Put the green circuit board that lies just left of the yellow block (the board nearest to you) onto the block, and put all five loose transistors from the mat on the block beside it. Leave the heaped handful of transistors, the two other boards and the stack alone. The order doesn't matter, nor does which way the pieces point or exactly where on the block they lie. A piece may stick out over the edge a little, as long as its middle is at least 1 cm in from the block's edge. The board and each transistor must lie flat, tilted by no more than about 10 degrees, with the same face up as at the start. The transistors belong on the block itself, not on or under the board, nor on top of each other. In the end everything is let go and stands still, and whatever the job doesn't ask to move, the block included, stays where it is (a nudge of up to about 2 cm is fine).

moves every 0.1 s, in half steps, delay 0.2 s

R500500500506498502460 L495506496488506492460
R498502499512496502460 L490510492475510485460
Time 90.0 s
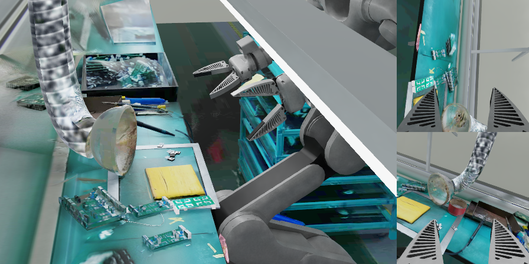C521 R504654757412536470459471587119e666618787 L529636634411536474466407488119e674644685

R494504498518492502460 L482514492463518479463e487520382
R493504496521492501460 L480520489455524472489e515480286
R490504492525490500460 L479518489453528470495
R489506490525488500478 L480522485448530466500e489286136
R487506489526486498495 L480530485441534461500e444222165
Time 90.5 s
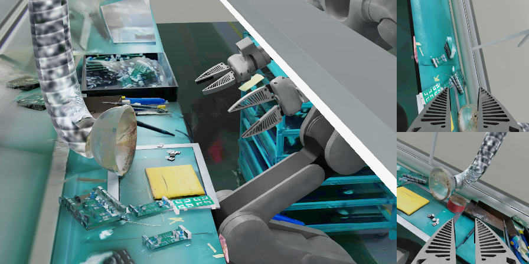C521 R503656758413541472455457578027e662622793 L526639631413543475452414517063e673638657

R485508489527486496500 L475534485434540457500e414214229
R482504490527486496500 L470534490431546454500e399240299
R480504489526484498500e420556549 L466532495431550456500e394282363
R480504489526484498500e408554547 L466530499436550459500e405336420
R480510489527486496500 L477534505447544463500
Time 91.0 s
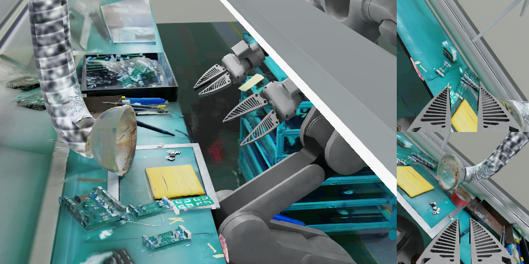C521 R500659757418550473445442560022e647633806 L522644626421556475442444559063e668604613

R478510490527484494500 L485530499458538469500
R475506492525484494500e379544535 L484524492459538471500
R475504492525484494500e387536517 L484524492461538472500
R476508490523484493500 L483522494461540472500
R473508491523484493500 L483520494463542473500
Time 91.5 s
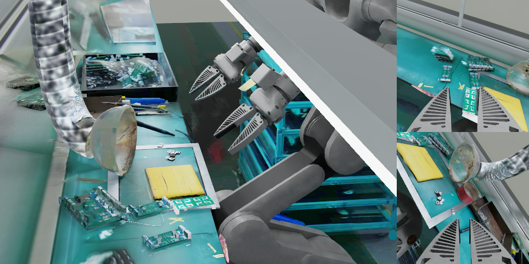C521 R497663755426562475433436538022e620642818 L517651626430568478460488591063e651581604

R473508493523482493500 L470496488461544478500
R470506494523482493500e325432589 L459482484458550480500e427526478
R473508497524482491500e337416583 L457482483453558476500e410552474
R464502507527484494500 L452484486450566473500e394556477
R468504500524482491500 L448484491448572472500e377546482
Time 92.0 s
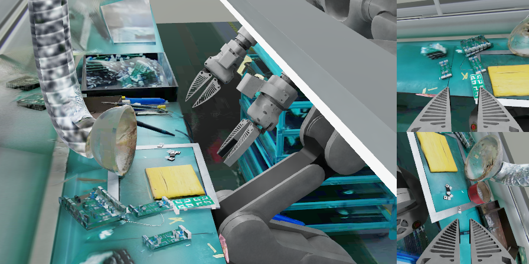C521 R494668753436573477423438514022e590637828 L518661626440577481486514598063e638579601

R471506499523482489500 L447482495448576472500e374520487
R466502499522484491500 L450482498454574474500e387454492
R462498500520484492500 L458482494461564477500e411400495
R461494497518482491500 L463480485465556480500e430380502
R468502496517480487500 L464478482467558480500e441396506
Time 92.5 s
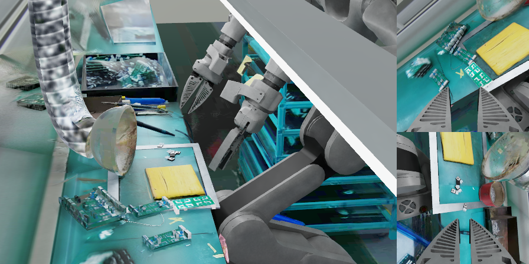C521 R489673752449584483416447490022e565622834 L512668628450585485540538583063e620581599

R465500497517480487500 L465480484467562478500e446410509
R463496496516480489500 L473494493468568475500e449418514
R460492493514480490500 L477500501467574472500e447422518
R456490492512482489500 L478502501468580470500e449424521
R460492493513482487500e440442478 L480504497466582470500e450432523
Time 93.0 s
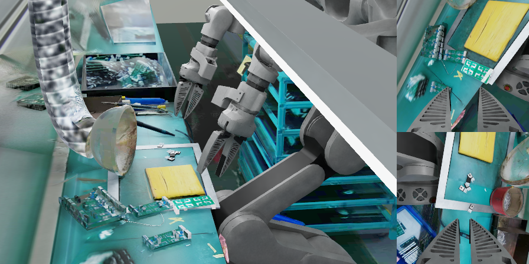C521 R486678752466593488413464467022e551611832 L507670628456589487571543556063e608566600

R457486490511480487500e439440473 L483504494468582470500e454442525
R444474483510480491500 L482504496473574474500e459456522
R451482483508480488500 L475502504483562482500
R461490483508480484500 L480512510487558483500
R463492485508480484500 L486518510489558482500
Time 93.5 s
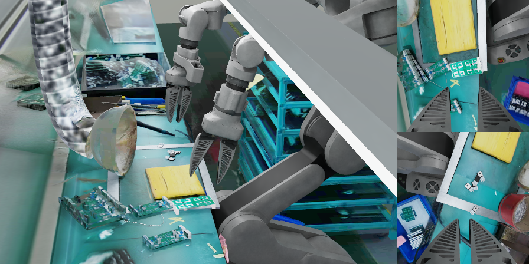C521 R481682751484599495415484450022e538600825 L504674629470595490595530496063e598557604

R463492485508480484500 L486518510489558482500
R465494484506480481500 L489520509491558482500
R467494485506480481500 L490524511494558481500
R467496485506482481500 L494526511494558481500
R469496485506482481500 L494524513494558481500
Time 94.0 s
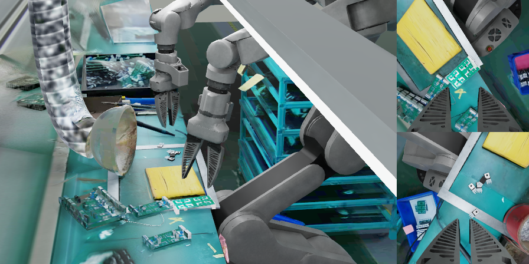C521 R477686750504600501424504436022e527590813 L501679631481598495584514448063e587555611

R473496485503484484500 L493522515498558482500
R475494485502486488500 L490524516499560483500
R484498490504488489500 L492524516501556485500
R486496491503490491500 L496522518500550487500
R487494489502492494500 L497516514501536490500
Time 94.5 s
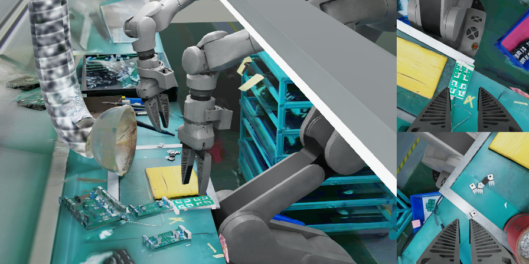C521 R473688749519598506433518428022e519582797 L499685634493600499550502413063e573558621

R488496492501494496500 L500512513503526492500
R493496496 L500506506501514496500
R495494496 L503502505
R498496499
hold
